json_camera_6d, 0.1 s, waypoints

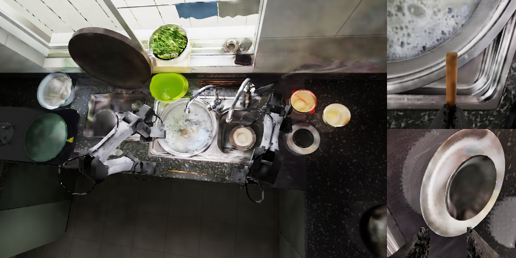R 449 5 1018, 70 33 63, 65 6 -76, 31. L -214 49 1143, 25 37 90, 1 92 -38, 6. Camera 1155, -17 -21 -96
{"right": {"position": [0.449, 0.005, 1.018], "rotation": [0.285, -0.943, 0.171, 0.651, 0.060, -0.757], "gripper": 0.031}, "left": {"position": [-0.214, 0.049, 1.143], "rotation": [0.968, -0.100, -0.228, 0.006, 0.925, -0.380], "gripper": 0.006}}

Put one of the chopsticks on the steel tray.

{"right": {"position": [0.449, 0.005, 1.018], "rotation": [0.290, -0.942, 0.169, 0.655, 0.066, -0.753], "gripper": 0.030}, "left": {"position": [-0.263, 0.042, 1.141], "rotation": [0.966, 0.033, -0.257, -0.111, 0.950, -0.292], "gripper": 0.000}}
